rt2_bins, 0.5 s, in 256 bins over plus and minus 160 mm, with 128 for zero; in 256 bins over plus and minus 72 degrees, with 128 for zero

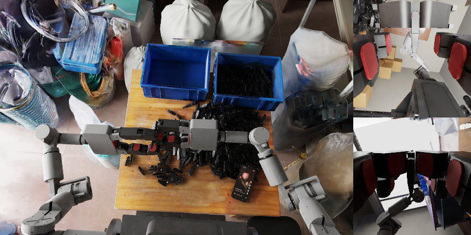R 451 155 190, 1 100 -8, -22 -8 -97, 2. L 405 133 202, -1 -100 8, 17 8 98, 98. Camera 41 17 1291, 41 3 -91, 6 -100 0

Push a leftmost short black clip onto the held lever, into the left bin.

0 129 128 127 128 128 128 255 117 168 125 131 123 127 0
